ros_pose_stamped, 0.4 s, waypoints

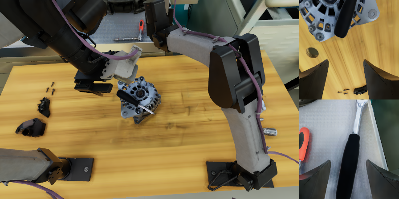R 607 -37 113, 94 -6 -33, -5 -100 4, 60. L 241 134 200, -4 -32 -95, -98 18 -2, 59. Camera 43 -16 541, 41 3 -91, 3 -100 -3
right_pose: {position: {x: 0.6067, y: -0.0366, z: 0.1127}, orientation: {x: 0.815, y: -0.008, z: 0.578, w: 0.031}}
right_gripper: {position: 0.0599}
left_pose: {position: {x: 0.2406, y: 0.1337, z: 0.2000}, orientation: {x: 0.630, y: -0.760, z: 0.112, w: 0.118}}
left_gripper: {position: 0.0588}

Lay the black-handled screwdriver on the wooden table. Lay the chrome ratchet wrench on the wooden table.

right_pose: {position: {x: 0.6138, y: -0.0403, z: 0.1350}, orientation: {x: 0.801, y: -0.027, z: 0.597, w: 0.031}}
right_gripper: {position: 0.0595}
left_pose: {position: {x: 0.2403, y: 0.0998, z: 0.1974}, orientation: {x: 0.535, y: -0.826, z: 0.111, w: 0.134}}
left_gripper: {position: 0.0566}
